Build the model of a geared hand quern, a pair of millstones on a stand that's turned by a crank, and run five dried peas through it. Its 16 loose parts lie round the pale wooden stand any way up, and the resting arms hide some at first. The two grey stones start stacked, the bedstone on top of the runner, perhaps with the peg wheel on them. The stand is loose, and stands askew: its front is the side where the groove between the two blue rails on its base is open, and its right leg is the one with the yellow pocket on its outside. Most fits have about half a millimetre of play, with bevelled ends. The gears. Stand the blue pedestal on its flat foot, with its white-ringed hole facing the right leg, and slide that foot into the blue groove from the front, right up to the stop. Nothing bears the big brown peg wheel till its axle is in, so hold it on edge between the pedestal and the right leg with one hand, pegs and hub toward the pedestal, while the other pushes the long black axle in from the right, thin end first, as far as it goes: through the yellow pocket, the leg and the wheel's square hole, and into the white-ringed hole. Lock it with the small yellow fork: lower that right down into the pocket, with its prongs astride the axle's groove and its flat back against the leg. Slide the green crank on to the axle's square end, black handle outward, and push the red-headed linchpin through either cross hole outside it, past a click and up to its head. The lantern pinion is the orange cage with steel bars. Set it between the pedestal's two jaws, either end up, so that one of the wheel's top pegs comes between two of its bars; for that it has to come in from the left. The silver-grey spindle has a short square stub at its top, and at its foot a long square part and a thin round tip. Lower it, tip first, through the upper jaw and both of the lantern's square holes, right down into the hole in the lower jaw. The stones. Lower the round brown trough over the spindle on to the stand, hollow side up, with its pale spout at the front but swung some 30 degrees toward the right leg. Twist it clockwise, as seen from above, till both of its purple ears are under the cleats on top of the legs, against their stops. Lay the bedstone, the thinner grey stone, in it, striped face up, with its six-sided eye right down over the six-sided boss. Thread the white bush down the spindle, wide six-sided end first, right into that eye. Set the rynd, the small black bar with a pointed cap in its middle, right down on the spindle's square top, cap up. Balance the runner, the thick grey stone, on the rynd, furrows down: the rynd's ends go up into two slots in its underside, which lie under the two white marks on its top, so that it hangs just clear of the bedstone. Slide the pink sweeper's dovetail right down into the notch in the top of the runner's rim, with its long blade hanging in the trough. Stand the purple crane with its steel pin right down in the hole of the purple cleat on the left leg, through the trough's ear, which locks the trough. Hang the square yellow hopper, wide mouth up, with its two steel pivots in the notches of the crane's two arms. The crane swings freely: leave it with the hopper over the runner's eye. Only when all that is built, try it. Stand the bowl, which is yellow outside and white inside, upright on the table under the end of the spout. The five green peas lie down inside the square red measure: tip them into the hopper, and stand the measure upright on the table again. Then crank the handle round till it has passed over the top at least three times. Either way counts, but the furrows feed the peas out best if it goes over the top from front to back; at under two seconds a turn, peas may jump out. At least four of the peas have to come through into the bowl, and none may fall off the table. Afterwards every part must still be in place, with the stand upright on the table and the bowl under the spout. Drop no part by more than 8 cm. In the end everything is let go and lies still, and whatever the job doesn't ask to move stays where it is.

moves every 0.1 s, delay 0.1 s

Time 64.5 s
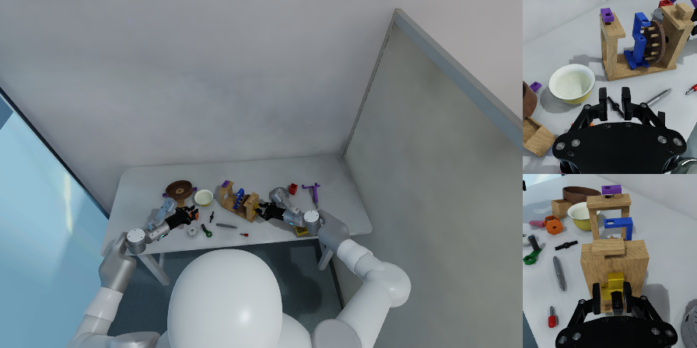C551 R500759410419535546550502587027e591708317 L432750403564528572575499434015e375734277

R474468468497489496500 L498497500
R456475471498484496500
R449487478499482495500
R443510489500482495515
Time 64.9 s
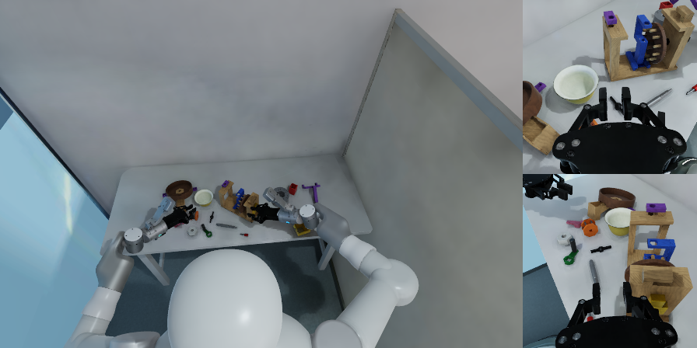C551 R485751398413542527530503595027e588704320 L431749403564528572575499434015e375734277

R445525499501483496515e449515533
R449540501498485495510e441520529
R453545501497487494500
R458546496496490492500
